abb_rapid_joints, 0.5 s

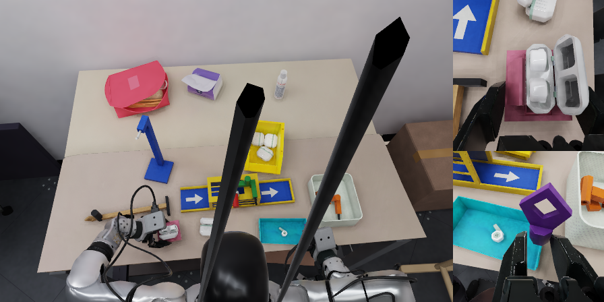R joints -17 -111 88 -35 66 -48 -24, 197 -239 71, 81 14 -57, 20 -98 3, 21. L joints -44 89 -66 1 -46 -11 -50, 226 179 36, 10 -69 -72, -99 -16 1, 60. Camera -49 21 1004, 49 -3 -87, -5 -100 1
T_ROB_R: MoveAbsJ [-17.5,-111.1,88.1,-35.4,65.6,-47.8,-24.4], vmax, fine, tool0;
T_ROB_R: g_MoveTo 21.2;
T_ROB_L: MoveAbsJ [-44.0,88.8,-66.2,1.3,-46.2,-10.6,-50.2], vmax, fine, tool0;
T_ROB_L: g_MoveTo 60.0;

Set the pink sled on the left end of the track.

T_ROB_R: MoveAbsJ [-27.5,-102.8,78.8,-45.3,67.9,-25.1,-32.7], vmax, fine, tool0;
T_ROB_R: g_MoveTo 7.4;
T_ROB_L: MoveAbsJ [-45.8,93.2,-64.3,-11.4,-56.6,4.5,-34.7], vmax, fine, tool0;
T_ROB_L: g_MoveTo 48.1;
